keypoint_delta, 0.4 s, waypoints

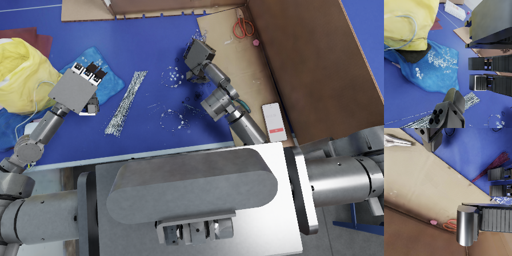R 63 863 417, 53 85 6, 19 -5 -98, 103, tips -60 -37 151, -90 -151 147, -69 -175 144, -5 -90 64. L -348 742 276, -16 97 19, 13 -17 98, 21, tips -57 92 119, -57 117 115, -34 140 123, -11 105 32. Camera 910, 0 99 17, 100 0 0

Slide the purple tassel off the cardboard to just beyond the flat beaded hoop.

R495501500498500504500500496t501499500i500500500m500500500r500500499 L501499501499501502499502493t500500499i500499499m500499500r500500501
